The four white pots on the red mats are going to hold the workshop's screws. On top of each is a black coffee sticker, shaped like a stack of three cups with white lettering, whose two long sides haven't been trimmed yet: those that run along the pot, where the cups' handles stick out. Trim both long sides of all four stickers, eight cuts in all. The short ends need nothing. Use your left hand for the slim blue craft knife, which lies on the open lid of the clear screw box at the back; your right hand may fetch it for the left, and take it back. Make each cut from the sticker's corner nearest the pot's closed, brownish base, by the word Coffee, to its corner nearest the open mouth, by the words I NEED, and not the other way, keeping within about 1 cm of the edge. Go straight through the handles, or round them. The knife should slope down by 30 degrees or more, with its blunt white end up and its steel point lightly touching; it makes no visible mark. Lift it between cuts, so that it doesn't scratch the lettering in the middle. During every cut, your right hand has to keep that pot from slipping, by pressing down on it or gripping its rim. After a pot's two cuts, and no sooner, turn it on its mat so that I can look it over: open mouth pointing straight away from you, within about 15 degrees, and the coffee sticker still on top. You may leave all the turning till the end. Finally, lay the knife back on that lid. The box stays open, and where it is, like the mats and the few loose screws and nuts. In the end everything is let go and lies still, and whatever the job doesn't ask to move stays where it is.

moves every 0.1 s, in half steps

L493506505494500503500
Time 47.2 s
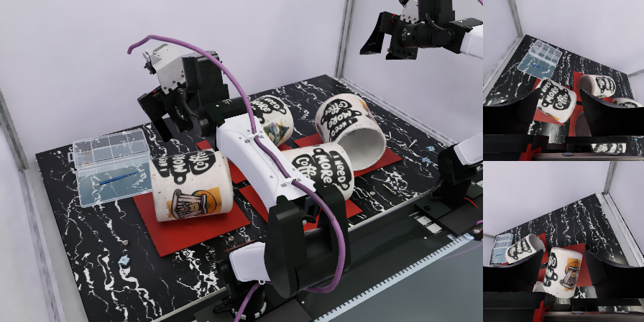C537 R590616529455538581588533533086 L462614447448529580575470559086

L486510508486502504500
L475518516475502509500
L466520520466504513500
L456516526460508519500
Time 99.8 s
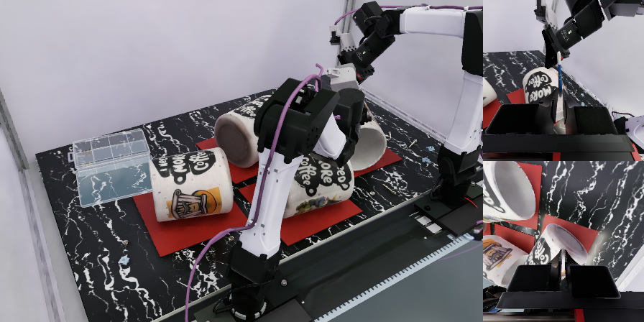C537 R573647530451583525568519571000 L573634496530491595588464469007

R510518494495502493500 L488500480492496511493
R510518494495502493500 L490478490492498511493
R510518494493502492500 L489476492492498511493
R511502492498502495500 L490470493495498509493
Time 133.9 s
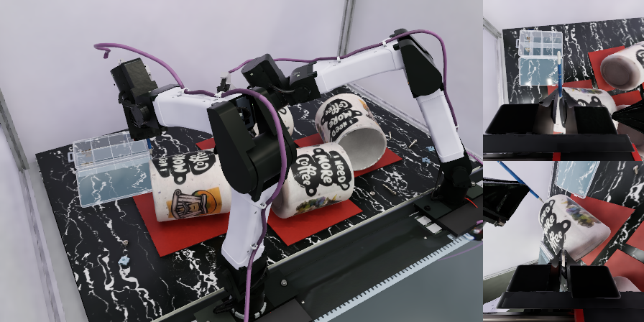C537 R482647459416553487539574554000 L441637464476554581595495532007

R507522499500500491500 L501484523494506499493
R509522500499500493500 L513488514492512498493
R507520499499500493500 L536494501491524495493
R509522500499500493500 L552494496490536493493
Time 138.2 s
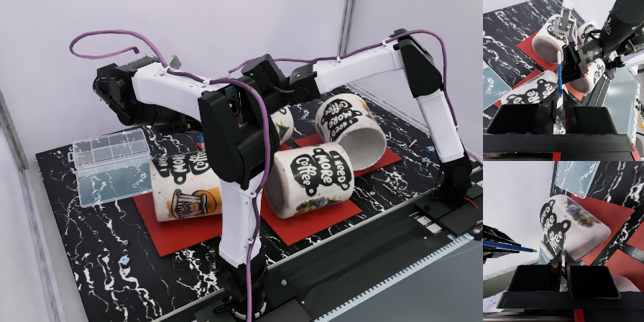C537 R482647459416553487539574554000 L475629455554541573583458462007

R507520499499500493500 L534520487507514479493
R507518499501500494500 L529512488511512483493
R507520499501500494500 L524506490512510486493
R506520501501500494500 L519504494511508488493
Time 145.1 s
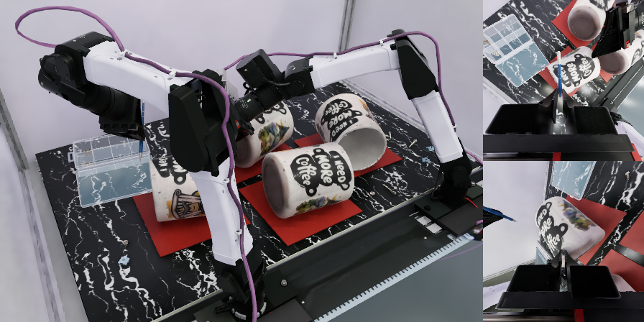C537 R481647462419558488542570557000 L443628446531569566594485470007

R435416556514502528500 L441576520457528541493
R436426554514502528500 L440580527461532542493
R435430553516502529500 L438582530465534543493
R449412536512500532500 L449560518474526536493
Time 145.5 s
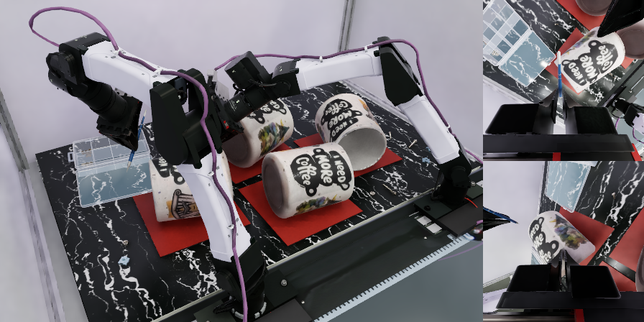C537 R475652470420559493544567560000 L438639451530582549590492458007

R446406528511498534500 L445560525475526537493
R442404527511498534500 L440560531476528539493
R444400524510498535500 L447548530481524535493
R444410524511496534500 L446562537480526537493
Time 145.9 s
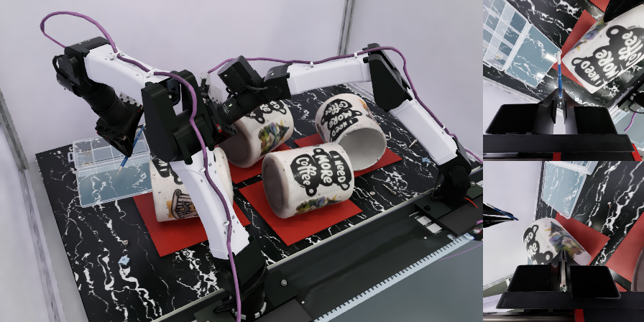C537 R471657473420560494545565562000 L433646455526588539585498448007

R445406529513496534500 L441566536477528538493
R445388525511496538500 L444552531483524536493
R444388527510494540500 L441558541482528538493
R447390526511492538500 L442564539479530539493
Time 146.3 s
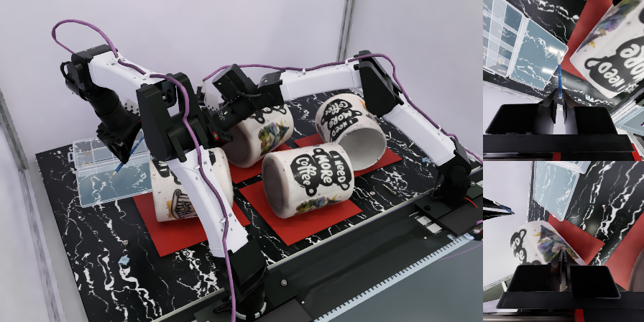C537 R469663476422562495545562564000 L428655459521593529578502438007

R445380525510492540500 L445550534483524536493
R451390519508488536500 L444558540482528538493
R460398510505486532500 L441562541481528540493
R462392507504486534500 L443546537484524537493
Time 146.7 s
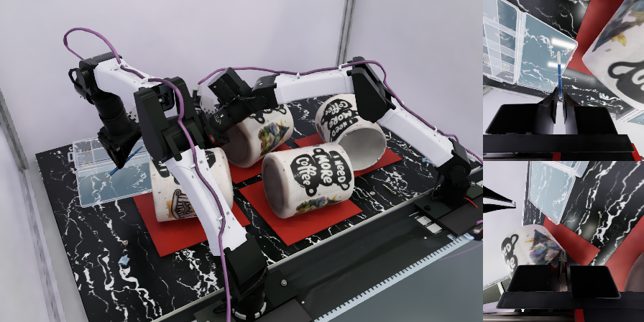C537 R467667478423564494545560567000 L423663465514597521569506428007

R471396503502484530500 L444552540482526538493
R474394502503482529500 L448548538482524538493
R474392502501480528500 L445544538483524539493
R469384503502484530500 L457534529487518532493
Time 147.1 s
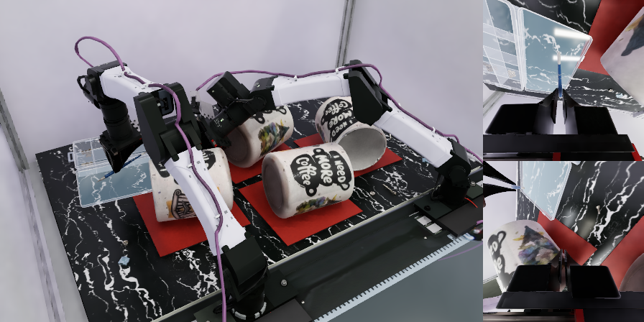C537 R469672478427568489544558568000 L419670470505599513560507420007

R472386501502486530500 L459528525488516530493
R474386497502486530500 L461522522489514528493
R474384497502486530500 L460520524489512528493
R471386498501488532500 L467522523490512527493
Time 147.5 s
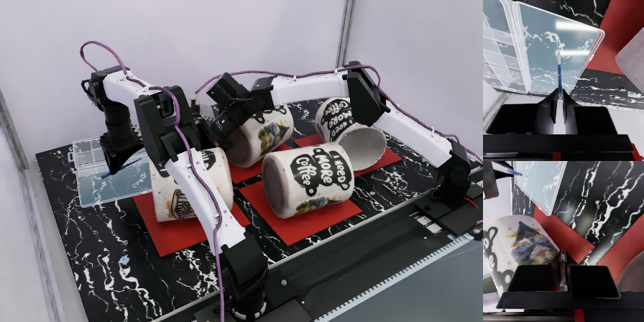C537 R471673478430570486544557570000 L416674472499599510555509417007

R470386500501488532500 L471522520489510524493
R467386498501488532500 L472518519490510522493
R468388496499488531500 L473518517490510522493
R468390496499488531500 L473520517490508522493
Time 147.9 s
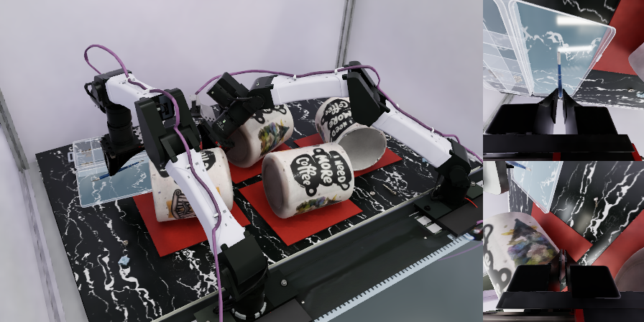C537 R472674478432571485543556570000 L414676474496600508551509414007

R466388495499490531500 L475516516491508520493
R464388494499490531500 L479510514492506519493
R463386493500492534500 L480506512493504517493
R460384494500492534500 L481502510496502516493
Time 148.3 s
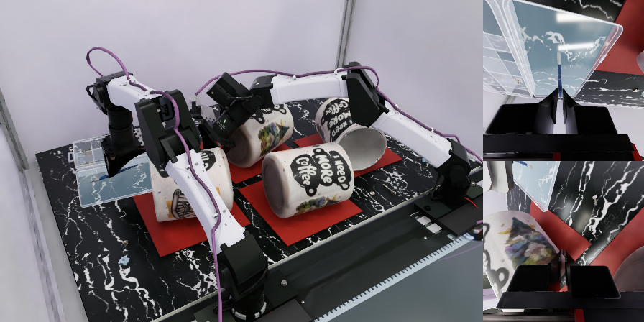C537 R473674478433572484544556570000 L413678474494600507549509413007

R460384494500492534500 L484500509496502516493
R461384492500492534500 L486502508495502513493
R462392495500494534500 L487504507496502511493
R470412497503496529500 L491504504495502509493
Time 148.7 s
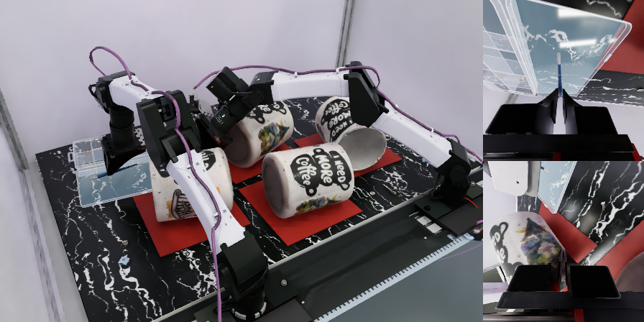C537 R471669477429568481538560571000 L412678476490599506548510413007

R478426502504498523500 L491502500497500505493
R484434505504500518500 L494500499
R488444505504502514500 L496498498
R493462505502502508500
